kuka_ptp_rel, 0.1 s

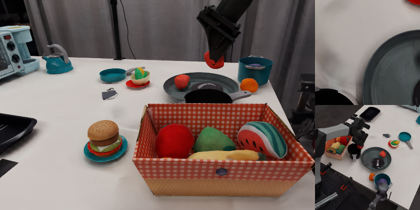R joints -1 108 86 -34 -2 -1, 451 0 165, 56 2 -83, 1 -100 -2, 35. Camera 379 531 318, 37 -80 -48, -92 -39 -5

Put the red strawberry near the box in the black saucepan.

PTP_REL {A1 1.41, A2 0.32, A3 -1.25, A4 1.86, A5 -0.23, A6 -0.17}
GRIP(0.0)
